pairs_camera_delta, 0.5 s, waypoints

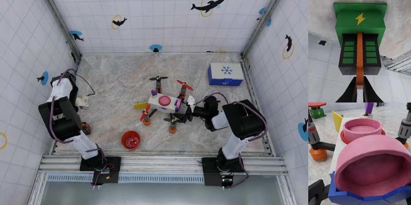R 128 28 980, -89 -18 43, 38 -80 45, 89. L -457 61 942, -42 65 63, 50 75 -43, 7. Camera 950, -2 -49 -87

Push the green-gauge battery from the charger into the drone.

R: position x=-14 y=-12 z=+6 rotation rx=+0.1 ry=-2.3 rz=-3.5 grip=+1 | L: grip=-7
